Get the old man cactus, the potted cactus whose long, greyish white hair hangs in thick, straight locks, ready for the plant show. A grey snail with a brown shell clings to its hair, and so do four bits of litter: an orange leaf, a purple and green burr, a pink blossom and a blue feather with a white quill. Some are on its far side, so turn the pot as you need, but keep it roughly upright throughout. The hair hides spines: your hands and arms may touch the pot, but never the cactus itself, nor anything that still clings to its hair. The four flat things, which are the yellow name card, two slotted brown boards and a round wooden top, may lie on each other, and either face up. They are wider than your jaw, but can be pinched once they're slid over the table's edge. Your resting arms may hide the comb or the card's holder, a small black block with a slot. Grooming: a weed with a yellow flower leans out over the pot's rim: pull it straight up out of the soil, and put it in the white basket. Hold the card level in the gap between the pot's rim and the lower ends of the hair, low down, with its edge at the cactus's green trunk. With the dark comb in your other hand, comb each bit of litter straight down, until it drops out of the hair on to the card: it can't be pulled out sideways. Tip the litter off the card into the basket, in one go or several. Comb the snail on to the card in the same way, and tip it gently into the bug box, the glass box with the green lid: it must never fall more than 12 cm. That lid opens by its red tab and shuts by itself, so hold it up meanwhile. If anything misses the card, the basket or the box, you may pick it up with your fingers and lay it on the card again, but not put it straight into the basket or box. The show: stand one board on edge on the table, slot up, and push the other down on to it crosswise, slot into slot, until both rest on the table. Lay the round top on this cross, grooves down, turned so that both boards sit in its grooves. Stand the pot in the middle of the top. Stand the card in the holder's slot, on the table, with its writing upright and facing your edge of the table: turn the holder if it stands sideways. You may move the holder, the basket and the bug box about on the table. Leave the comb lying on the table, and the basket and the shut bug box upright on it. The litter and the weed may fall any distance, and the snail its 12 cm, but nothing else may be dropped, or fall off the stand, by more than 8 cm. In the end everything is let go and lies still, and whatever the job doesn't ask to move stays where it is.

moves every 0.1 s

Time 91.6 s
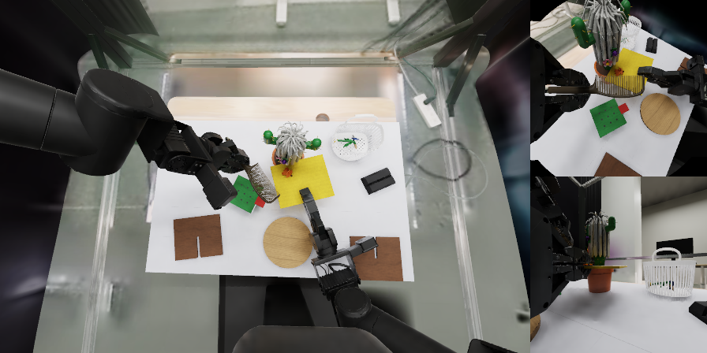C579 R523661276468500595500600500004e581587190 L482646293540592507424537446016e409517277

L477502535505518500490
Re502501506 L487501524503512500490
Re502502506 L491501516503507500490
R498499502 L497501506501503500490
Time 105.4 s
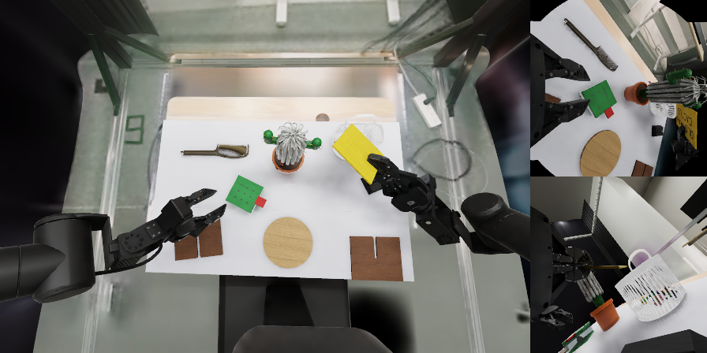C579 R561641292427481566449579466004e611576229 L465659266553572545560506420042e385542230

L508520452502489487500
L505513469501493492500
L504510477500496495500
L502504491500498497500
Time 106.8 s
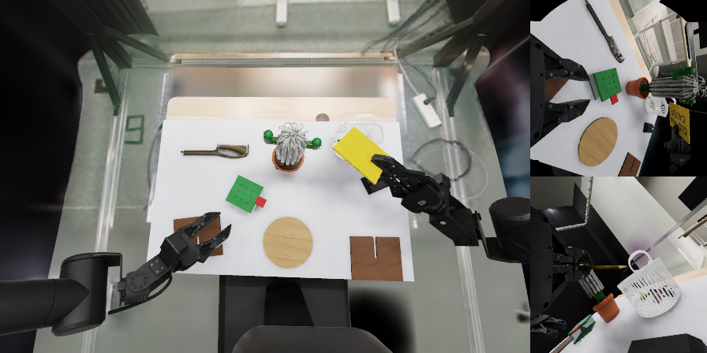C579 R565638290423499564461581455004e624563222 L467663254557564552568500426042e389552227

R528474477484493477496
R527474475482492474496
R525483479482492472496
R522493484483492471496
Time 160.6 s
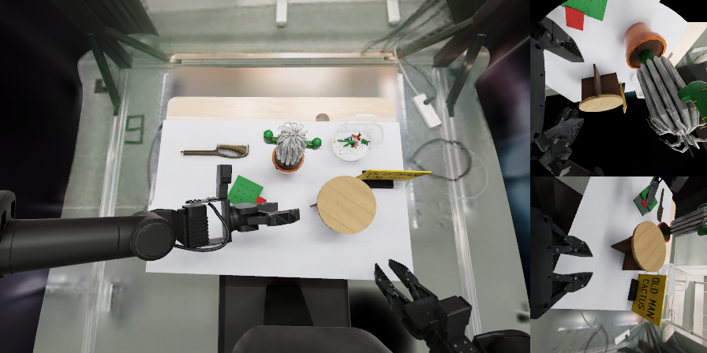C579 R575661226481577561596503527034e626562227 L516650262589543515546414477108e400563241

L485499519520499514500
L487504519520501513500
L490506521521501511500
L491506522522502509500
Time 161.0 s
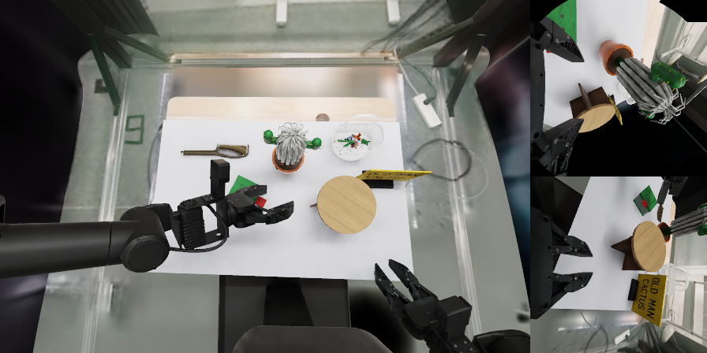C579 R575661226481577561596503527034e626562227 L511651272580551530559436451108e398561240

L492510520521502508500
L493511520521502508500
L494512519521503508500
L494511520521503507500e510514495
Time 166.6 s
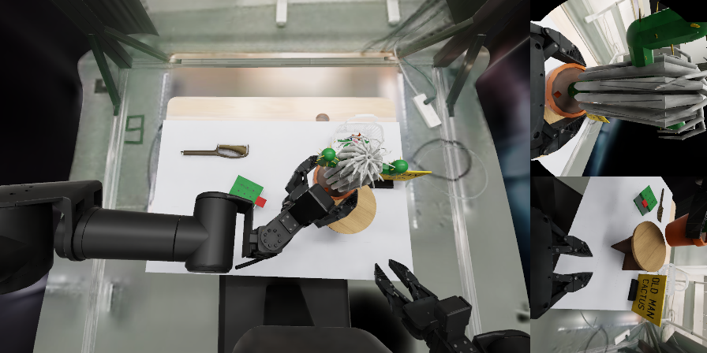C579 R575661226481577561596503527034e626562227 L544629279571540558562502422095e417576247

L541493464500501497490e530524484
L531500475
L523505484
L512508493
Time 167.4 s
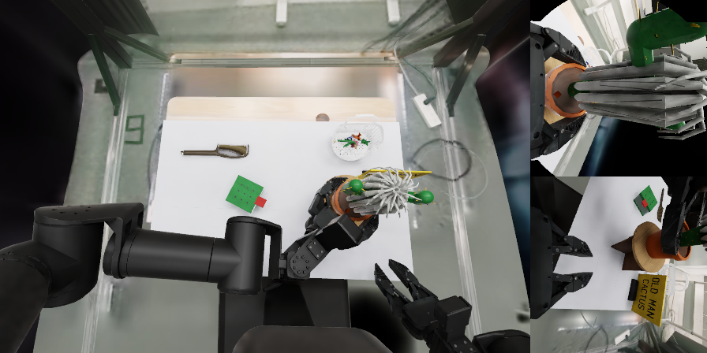C579 R575661226481577561596503527034e626562227 L555635270572538558563500422095e428584241

L503499498
L503499498
L503499498
L502499498
L502499498
L502499498
L502499498
L502499498
L502499499
L502499499
L501499499
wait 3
L501499499500501500514
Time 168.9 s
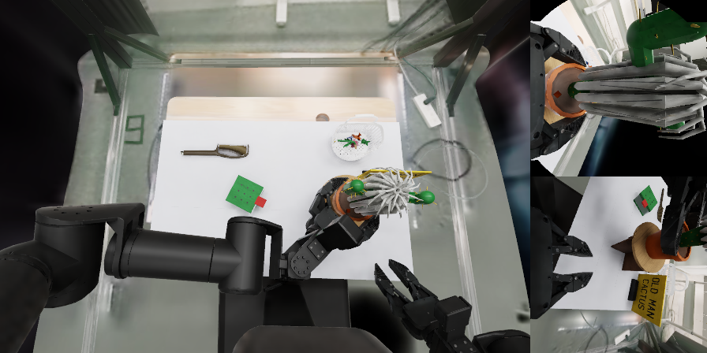C579 R575661226481577561596503527034e626562227 L555635270572538558562500422095e428584241

L501499499500500500514
L501499500500500500512
L499501500500500500507
L499501501
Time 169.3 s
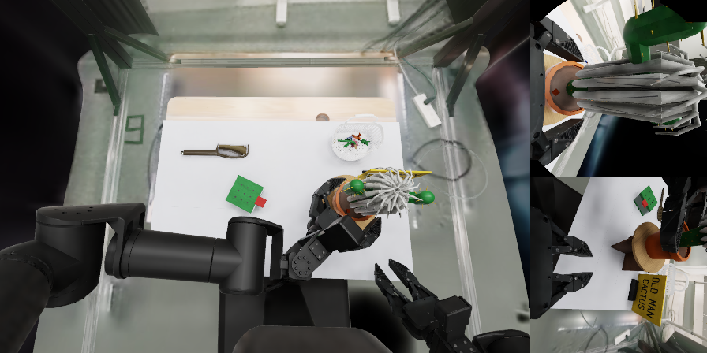C579 R575661226481577561596503527034e626562227 L556634269573537557562500421108e428584241

L498501501
L498502501
L498502501
L498502501
L498502501
L493499497
L488496493
L481492485
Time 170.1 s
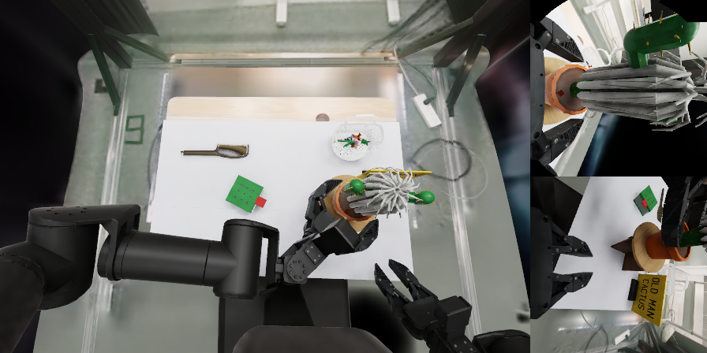C579 R575661226481577561596503527034e626562227 L553633267573537557562500421108e425582240

L475489480
L472488477
L473488478
L480491483
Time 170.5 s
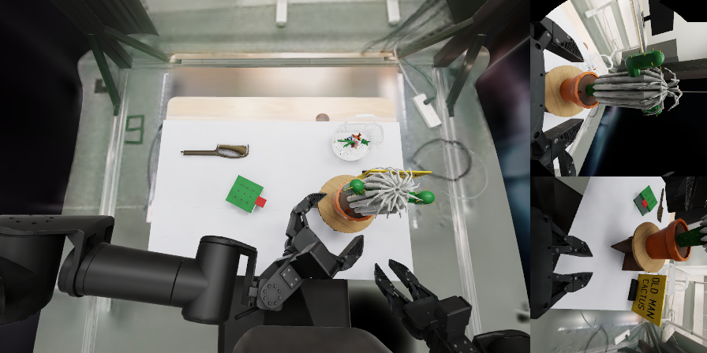C579 R575661226481577561596503527034e626562227 L542628259573537557562500421108e416579237

L487494489
L494497495e494498492
L497500498e497500494
hold
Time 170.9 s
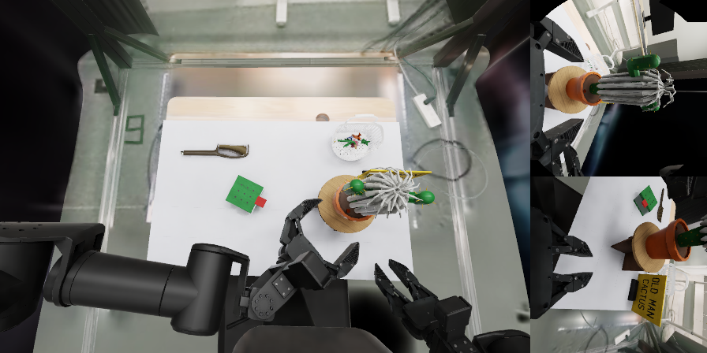C579 R575661226481577561596503527034e626562227 L540627257573538557562500421108e413577235

hold
hold
hold
hold
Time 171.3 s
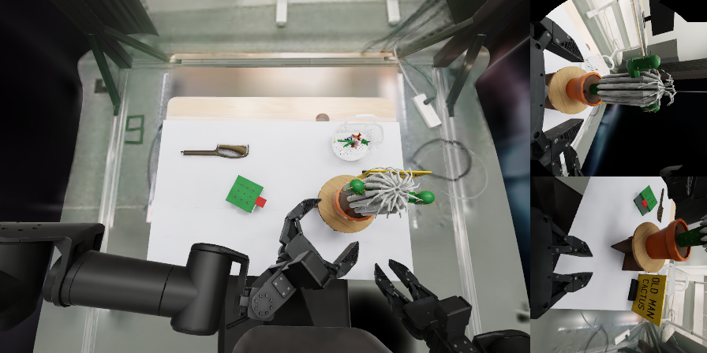C579 R575661226481577561596503527034e626562227 L540627257573538557562500421108e413577235

hold
hold
hold
hold
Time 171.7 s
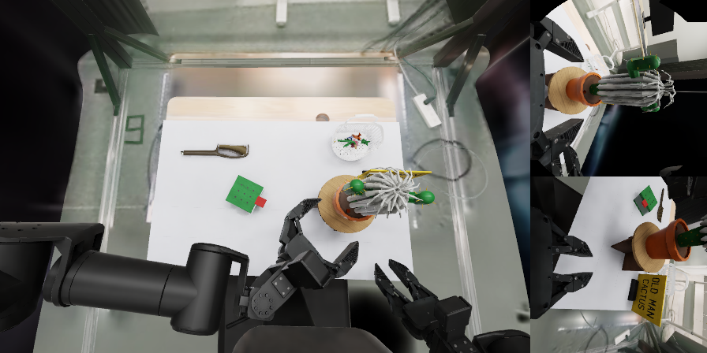C579 R575661226481577561596503527034e626562227 L540627257573538557562500421108e413577235

hold
hold
hold
hold
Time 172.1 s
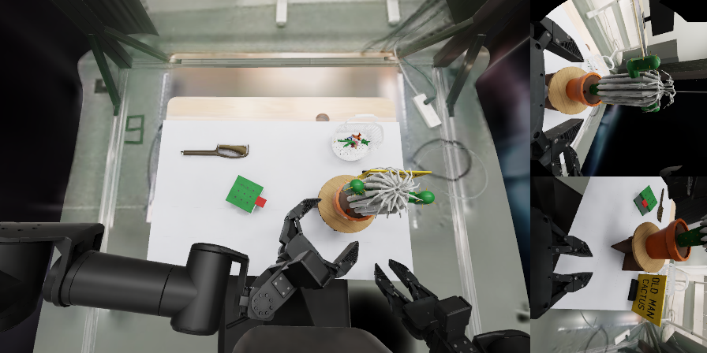C579 R575661226481577561596503527034e626562227 L540627257573538557562500421108e413577235

done
